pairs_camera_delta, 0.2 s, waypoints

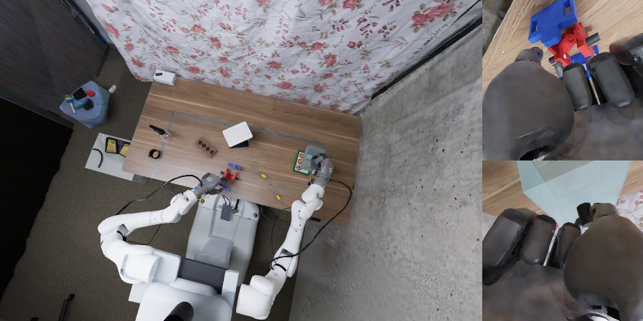R 415 -20 1151, -21 -44 87, -93 37 -4, 16, tips -25 -157 232, -23 -181 231, 0 -139 141, 17 -145 132, 34 -150 121. L -104 147 1183, 28 30 91, 31 -93 21, 25, tips -40 151 233, -40 186 233, -8 139 139, 10 147 132, 30 150 125. Camera 1305, 0 -20 -98

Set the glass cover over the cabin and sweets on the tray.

R: position x=-8 y=+1 z=+8 rotation rx=-0.3 ry=-0.2 rz=-0.1 grip=-16 | L: position x=+0 y=+0 z=+0 grip=-1 index index_x=+0 index_y=+0 index_z=+0 middle middle_x=+0 middle_y=+0 middle_z=+0
